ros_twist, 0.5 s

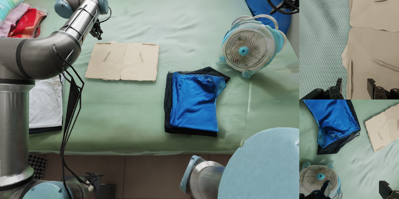R 554 -332 470, 36 18 -92, 47 81 34, 88. L 855 318 79, -2 -20 -98, -100 -2 2, 50. Camera 60 -10 802, 44 3 -90, 1 -100 -3

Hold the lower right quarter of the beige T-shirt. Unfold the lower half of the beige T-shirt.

right_twist: {linear: {x: 0.227, y: 0.133, z: -0.146}, angular: {x: 0.29, y: 0.32, z: -0.54}}
right_gripper: {position: 0.088}
left_twist: {linear: {x: 0.000, y: 0.000, z: 0.001}, angular: {x: 0.00, y: 0.00, z: 0.00}}
left_gripper: {position: 0.050}
